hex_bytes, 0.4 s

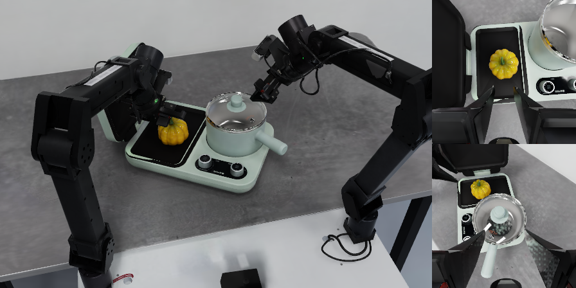R 109 736 987, -53 78 34, 51 -3 86, 67. L -141 802 947, 17 89 42, 92 1 -39, 32. Camera 963, 0 68 73, 100 0 0

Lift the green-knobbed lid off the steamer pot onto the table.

8917CE82E88D72679B51F7FB7FB8058037F77F9A3B
